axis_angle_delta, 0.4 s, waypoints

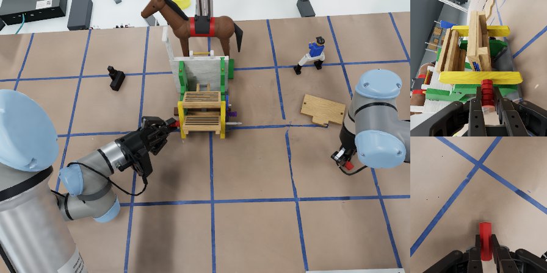R 418 -397 31, -20 -14 -97, -60 80 1, 18. L 529 110 90, 61 -73 -30, -43 2 -90, 20. Camera 175 -20 791, 40 4 -91, -2 -100 -5

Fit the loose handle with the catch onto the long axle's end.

right position: 0.1 0.0 3.1; rotation: -0.25 -0.97 0.01 0.3; gripper: 0.0
left position: 0.0 0.0 0.0; gripper: 0.0
